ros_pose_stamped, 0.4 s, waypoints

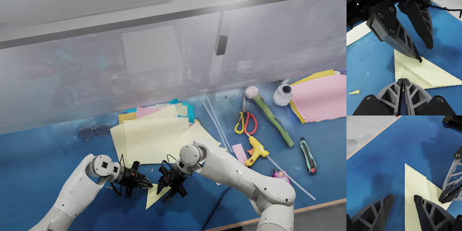R 284 62 18, -49 51 -71, 74 67 -3, 34. L 325 120 11, -12 -70 -71, -98 17 0, 0. Camera 39 -9 1200, 46 3 -89, 2 -100 -2
right_pose: {position: {x: 0.2835, y: 0.0625, z: 0.0177}, orientation: {x: -0.379, y: -0.842, z: -0.142, w: 0.355}}
right_gripper: {position: 0.0339}
left_pose: {position: {x: 0.3246, y: 0.1205, z: 0.0113}, orientation: {x: 0.593, y: -0.708, z: 0.249, w: 0.292}}
left_gripper: {position: 0.0000}

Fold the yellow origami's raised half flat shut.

right_pose: {position: {x: 0.2839, y: 0.0626, z: 0.0146}, orientation: {x: -0.378, y: -0.843, z: -0.141, w: 0.355}}
right_gripper: {position: 0.0338}
left_pose: {position: {x: 0.3247, y: 0.1206, z: 0.0115}, orientation: {x: 0.594, y: -0.708, z: 0.248, w: 0.292}}
